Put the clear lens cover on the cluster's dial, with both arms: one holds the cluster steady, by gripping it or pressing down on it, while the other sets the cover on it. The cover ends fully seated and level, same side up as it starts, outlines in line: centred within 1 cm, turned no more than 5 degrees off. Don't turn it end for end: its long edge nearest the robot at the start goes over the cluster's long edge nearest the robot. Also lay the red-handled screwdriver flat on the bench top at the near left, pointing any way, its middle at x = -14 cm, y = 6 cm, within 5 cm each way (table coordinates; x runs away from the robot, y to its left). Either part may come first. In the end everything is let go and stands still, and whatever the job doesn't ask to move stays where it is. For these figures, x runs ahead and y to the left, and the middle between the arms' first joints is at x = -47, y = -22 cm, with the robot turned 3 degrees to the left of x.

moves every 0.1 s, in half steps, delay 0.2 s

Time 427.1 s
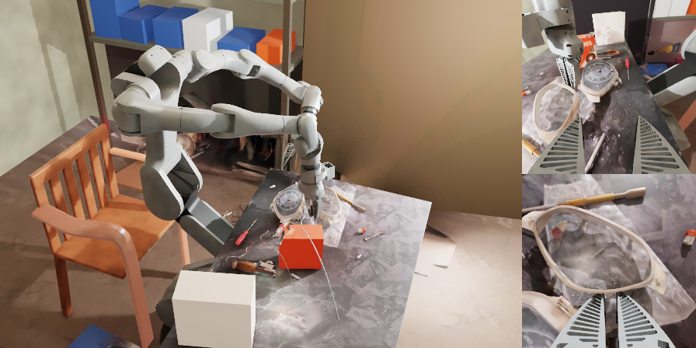C535 R550815629512599507555500416014e469711606 L535797680474558422407506536088e488704756

R500500500500500500494
R500500500500500500495
R500500500500500500495
R504468499500500500504
R507434497
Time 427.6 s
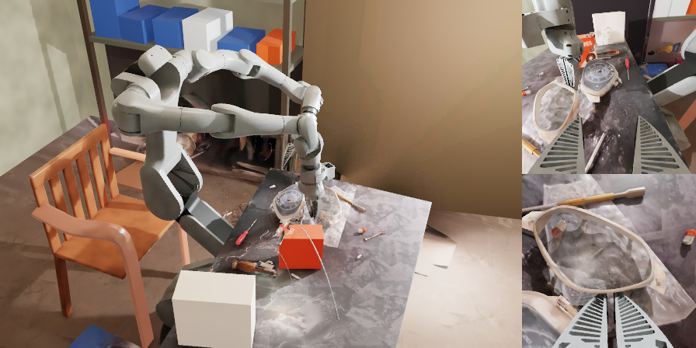C535 R550815629512599507555500416011e469708604 L535797680474558422407506536088e488704756

R502404493500504500500
R497390491499506498500
R474398482497510499500
R452412480499514498500
R412452475499524498500e477476340 L510508471500502500500
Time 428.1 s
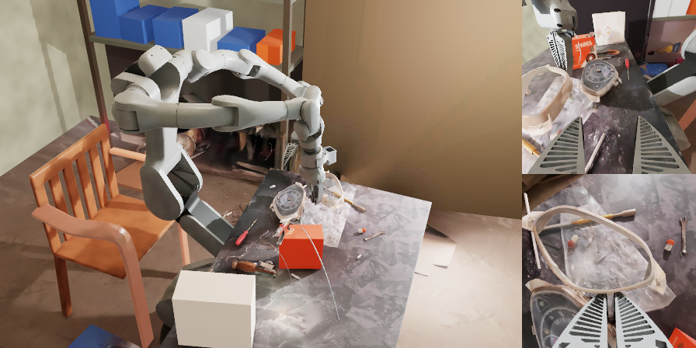C535 R550794630513599508551500414011e471698593 L535797680474558422407506536088e489704755

R379480474499532496500e455476310 L522514438499504498500
R353494467500540494500e435472302 L525516418497506499500
R325506459499548496500e420476314 L522518417496506500500e543522443
R306514455500552500500e415468340 L504528419e534516453
R304518460500552500500e421448374 L503522418
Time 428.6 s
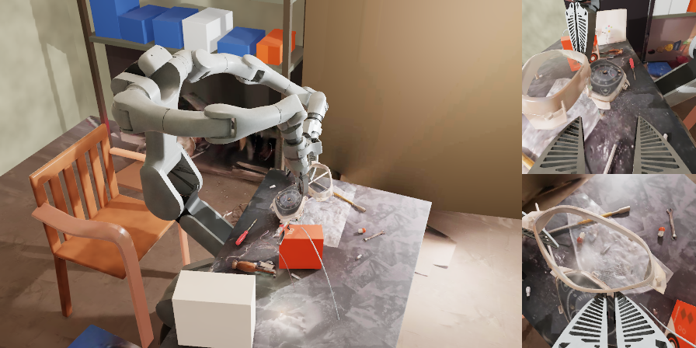C535 R533789630520598507537499407011e466692568 L537802668471558424408506539088e493708749

R364508472500534500500e447444426 L487530426
R434496484500518500500e475448469 L475538433
R493490494 L476536447
R506494500 L478530459
Re503462509 L482528462
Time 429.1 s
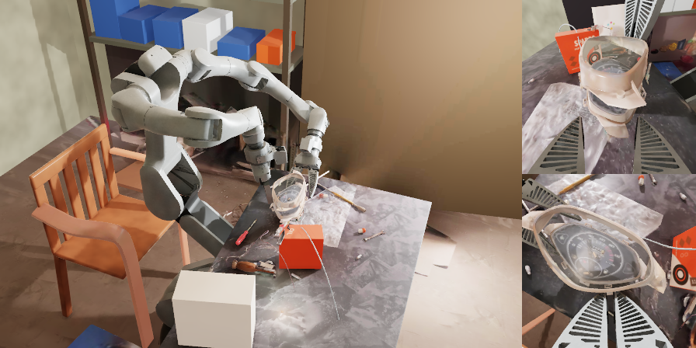C535 R509791624521598502515499401011e456684551 L536810651472557423408508539088e497712742

Re504450511 L482528462
R509490501 L487518477501502502495
L492506490501502502495
L497502499500500500494
R496502500 L500502500500500500494
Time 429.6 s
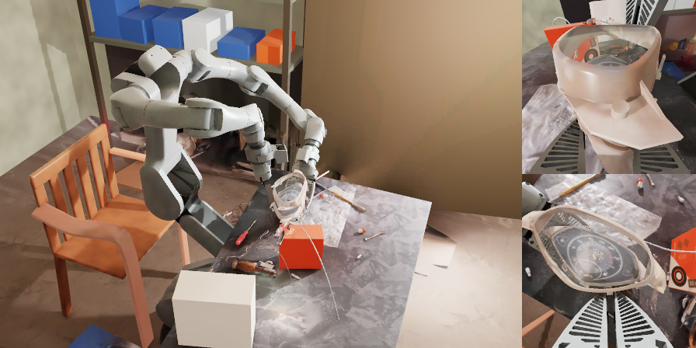C535 R509791624521598502515498401011e457679552 L533814644471557423409508540083e498715739

L500502500500500500494
L498502501500500500494
L497500499500500500494
L498500501500500500494
L501500502500500500494
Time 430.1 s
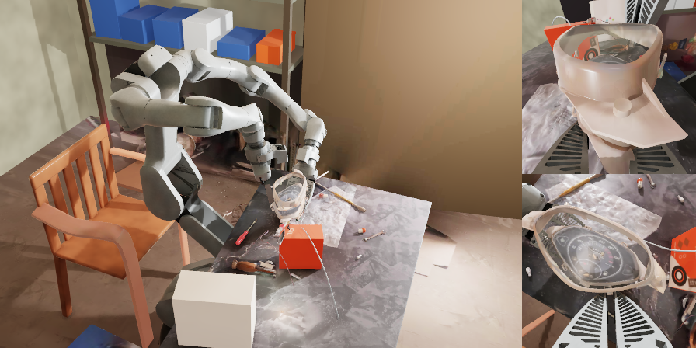C535 R509791624521598502515499401011e457678552 L533814644471557423409508540070e498715739

L500500500500500500495
L500500500500500500494
L500500500500500500495
L500500500500500500495
L500500500500500500507
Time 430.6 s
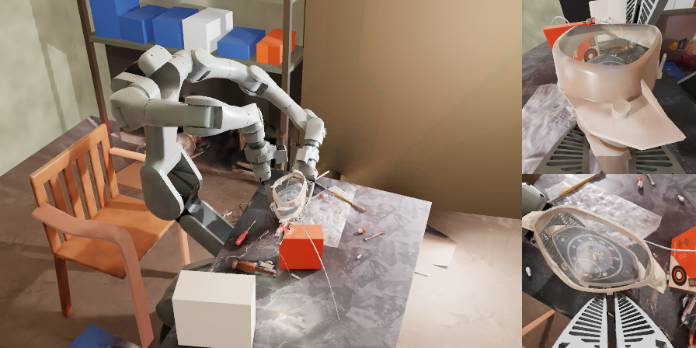C535 R509791624521598502515499401011e457677552 L533814644471557423409508540068e498715739

hold
hold
hold
R500516504
R498532507497502499500
R498540507e514496520
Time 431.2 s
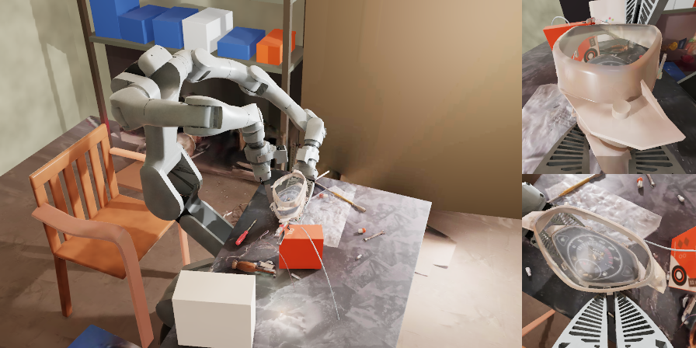C535 R509792625521598502515499401011e457677553 L533814644471557423409508540068e498715739

R499540503e514490520
R511528500
R513528500
R506526500
R500524500e507492514
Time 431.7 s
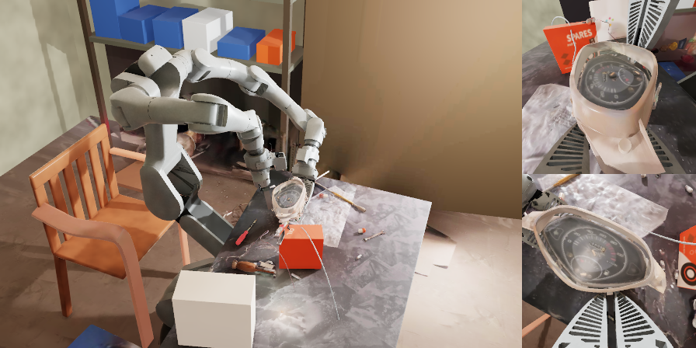C535 R509801625521598501514498401011e460678556 L533814644471557423409508540068e498715739

R503514501e507486512
R507498502
R504498499
hold
hold
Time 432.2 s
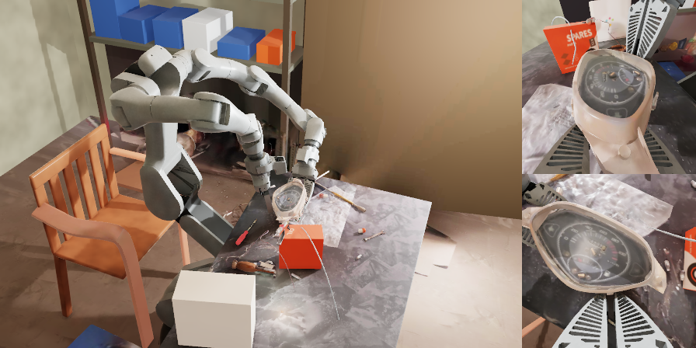C535 R509804626521598501514498401011e461677558 L533814644471557423409508540068e498715739

hold
R504500499500502500500
R507500497500504500500
R506500498499504503500
R502500499498502507500e509488518
R497500503500498511500e510488522
R500498500497498510500
hold
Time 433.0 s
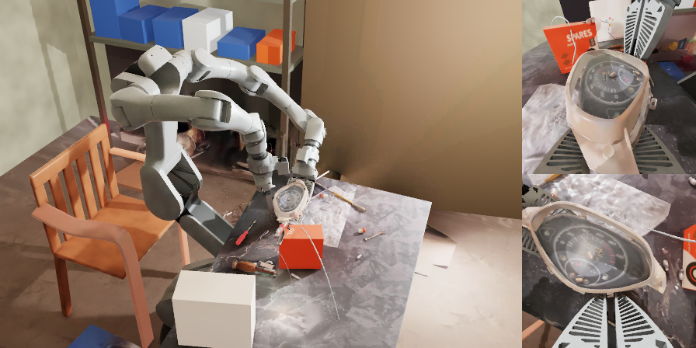C535 R510804625517598500512498401011e462677560 L533814644471557423409508540068e498715739

hold
hold
R496500501
hold
hold
hold
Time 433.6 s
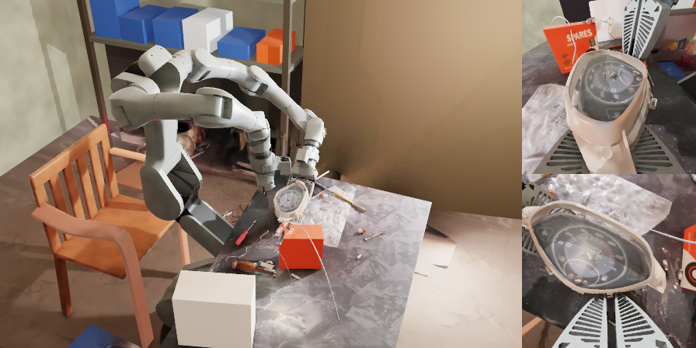C535 R510804625515599499512497401011e463676562 L533814644471557423409508540068e498715739

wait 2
R498500501
R496502501500498500500
R496502501500498500514
R498500501500498500514
R500500500500498500510
hold
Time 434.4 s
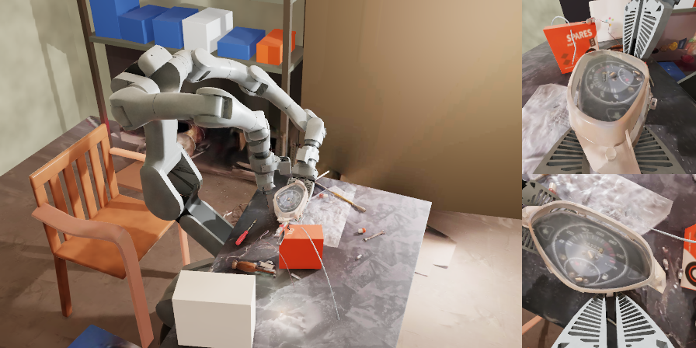C535 R509804625515599499513497401021e463676562 L533814644471557423409508540068e498715739

hold
hold
hold
R481488494502496499507
R462476491502492499507
R443476474501476497509
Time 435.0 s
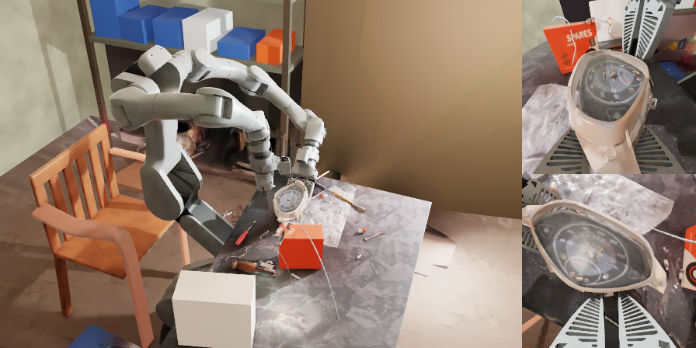C535 R507803625515599500515498401025e461675560 L533814644471557423409508540068e498715739

R431482459501460497507
R436490454502452499505
R457496454504450499500
R462502450504448499500
R463506447502450499500e445518444
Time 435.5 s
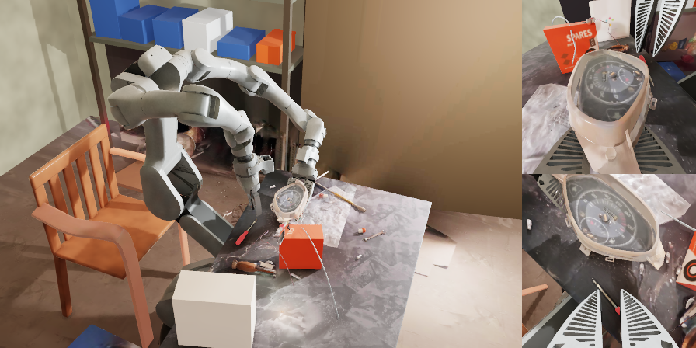C535 R494800618516598508550499413033e451670549 L533814644471557423409508540068e498715739

R463506447502450499500e441526445
R458510451504450500500
R456512450503452501500
R462508450503452501500
R479502472503474501500e457510476
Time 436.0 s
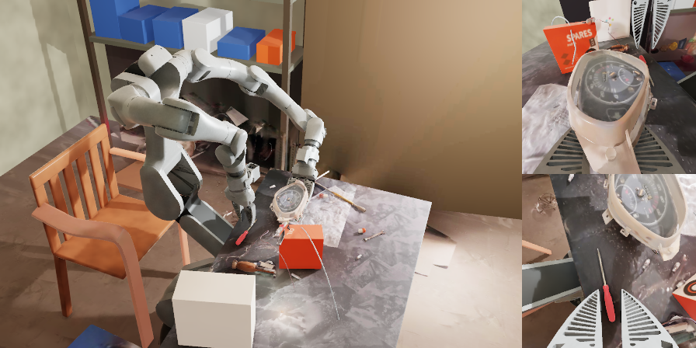C535 R485803605511598517585499447033e439672537 L533814644471557423409508540068e498715739

R497494497e481510488
hold
R496502501
R496502501
hold
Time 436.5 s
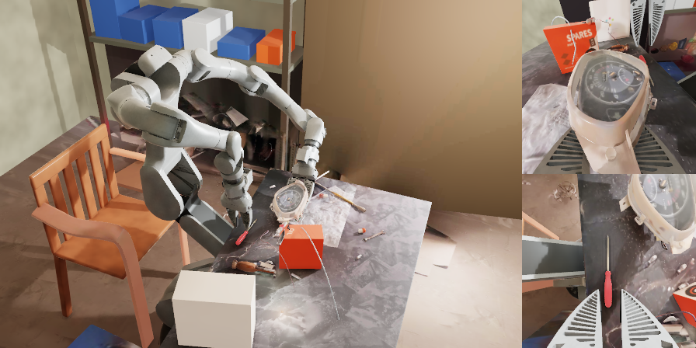C535 R482803601509598519591500457033e433674533 L533814644471557423409508540068e498715739

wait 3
R500518504 L500500500500500500514
R500538506 L500500500500500500512
R501544508 L508484522500500500507
R502540512502502499500 L517468545
R502532510 L527456554
R503524507 L529454555
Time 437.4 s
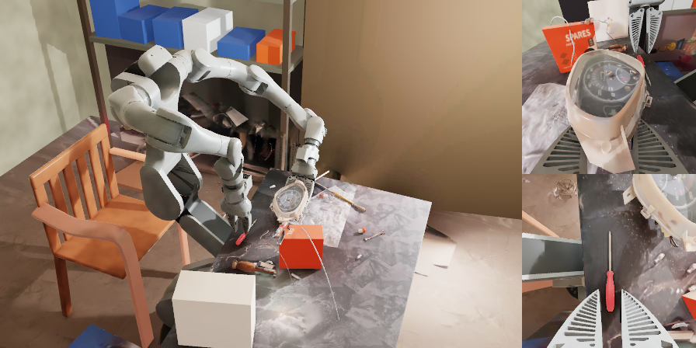C535 R482810602508598519590500457033e435678534 L533812648470557423409507541079e498714741

R505520507 L533452554502496499500
R507518506e502522499 L537450553504494500500
R507518506e502524499 L544440550509486501500
R500522500 L554432546513480501500
R502514499 L559428549516478503500e480426539
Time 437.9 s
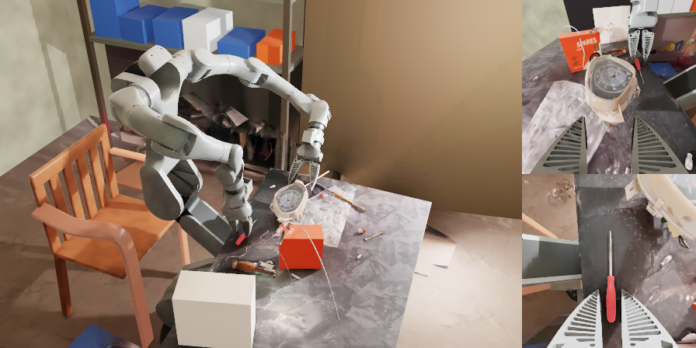C535 R482815604509598519590501457033e437682534 L540801662473560424407505537079e496706747

R504504500 L560428546516478503500e482432532
R504500500 L543446524508486499500
R504500500 L517476506504494499500
R504500500 L503496501
hold
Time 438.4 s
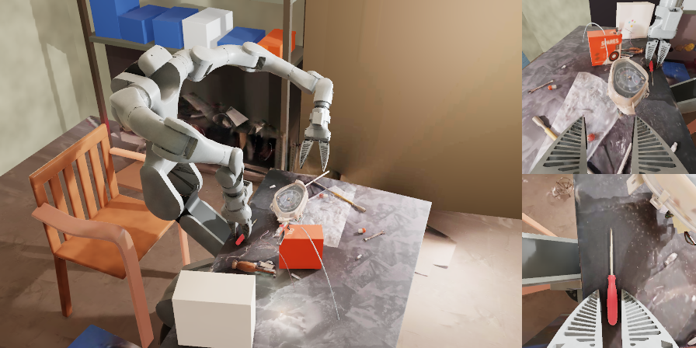C535 R482817603508598519590501457033e437684534 L550788670482567428403500524079e492694753

hold
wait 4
R500500500500500500494
R500500500500500500494
R500500500500500500488
R500500500500500500488
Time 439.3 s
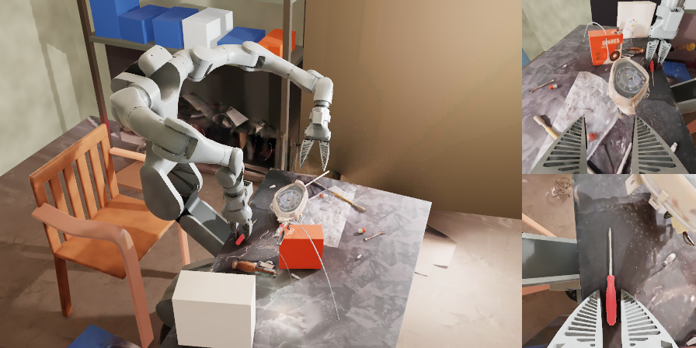C535 R482817603509598519590500457027e437684534 L551788670483567428403500523079e492694754

R500500500500500500488
R500500500500500500490
R500500500500500500494
R500500500500500500494
R499468509500500500494
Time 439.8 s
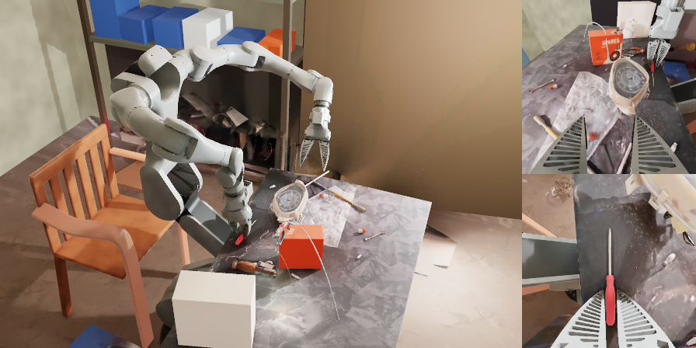C535 R482817603509598519590500457018e437683535 L551788670483567428403500523079e492694754

R498438518500500500504
R510444550
R519464580
R516486601e579528558
R514502606e581544568
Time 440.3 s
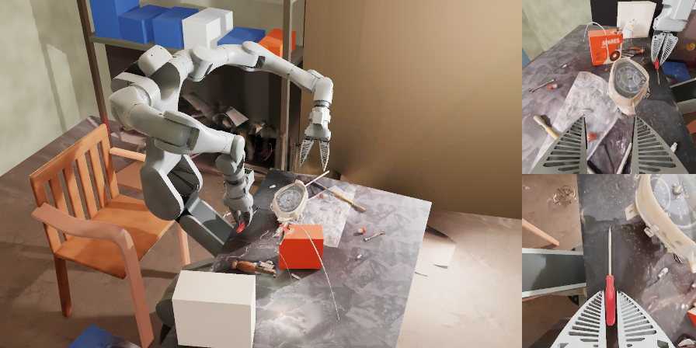C535 R485806615510597520590500456018e443681540 L551788670483567428403500523079e492694754

R512512607498500505500
R520510610
R532506610
R537506606499500503500e555544597
R548508601e545552598
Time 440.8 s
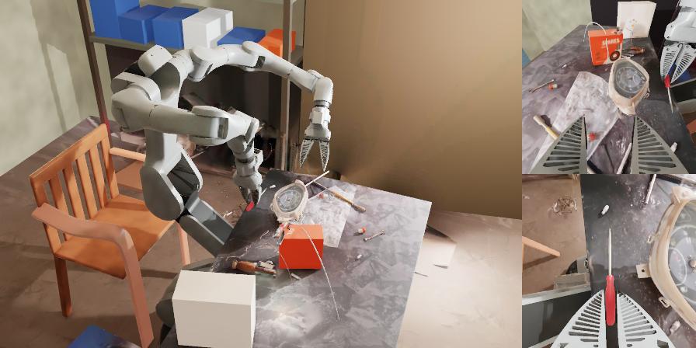C535 R494806644510598520589500455018e462688560 L551788670483567428403500523079e492694754

R546516596
R558514592
R571512587
R555530563e507542593
R534548545e497552572
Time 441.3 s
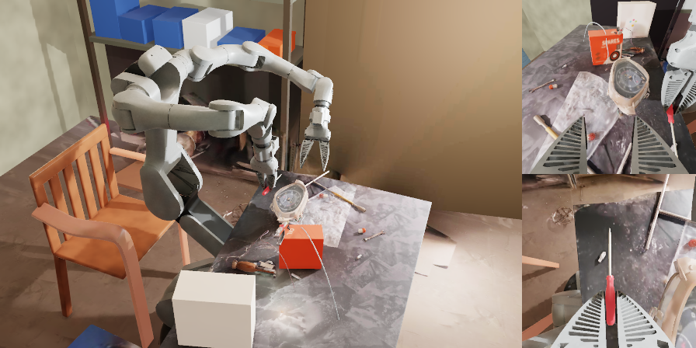C535 R512808668510598520589500455018e471696583 L551788670483567428403500523079e492694754

R506550521
R494538507
R496520500
R497508499
R499504496
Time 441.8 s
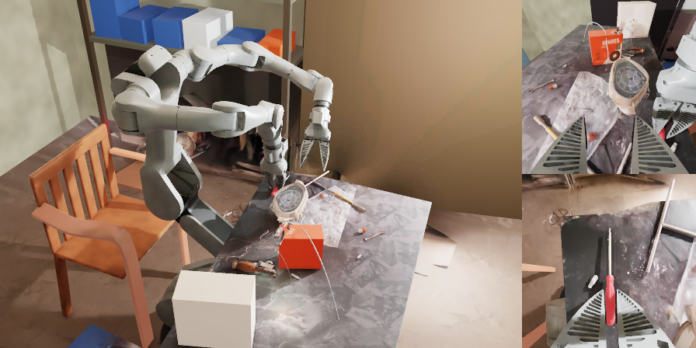C535 R516816674509598519589501455018e471703596 L551788670483567428403500523079e492694754

R499504496
R499504496
R499504496
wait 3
R500500500500502500516
R500500500500502500516
